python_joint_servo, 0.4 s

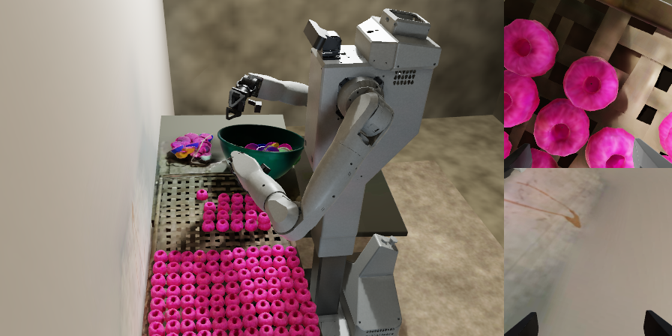R joints 16 -43 -13 132 37 46 28, 426 -189 439, 46 88 -16, -13 25 96, 63. L joints 42 27 -78 -101 -22 5 84, 339 -79 98, -33 -16 -93, -42 91 -1, 59. Camera 537 1515 1332, -10 -82 -56, -99 12 0
right.servo_j([0.276, -0.749, -0.227, 2.299, 0.644, 0.795, 0.487])
right.gripper.move(0.063)
left.servo_j([0.729, 0.470, -1.369, -1.768, -0.386, 0.079, 1.461])
left.gripper.move(0.059)

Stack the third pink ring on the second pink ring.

right.servo_j([0.278, -0.751, -0.234, 2.301, 0.640, 0.790, 0.491])
left.servo_j([0.747, 0.468, -1.407, -1.754, -0.367, 0.075, 1.445])
left.gripper.move(0.060)
